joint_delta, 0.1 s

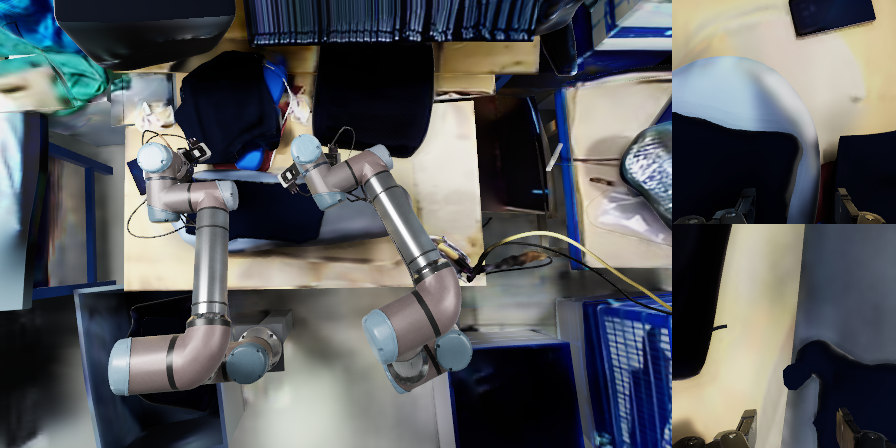R joints 113 -62 79 -106 -90 -65, 566 82 160, 0 0 -100, -100 2 0, 61. L joints 91 -77 96 -111 -90 87, 573 445 188, 3 -1 -100, 100 7 3, 62. Camera 297 28 1543, 7 -1 -100, -6 -100 0

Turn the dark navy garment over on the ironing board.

R500500500500500500501 L480515519482510537499
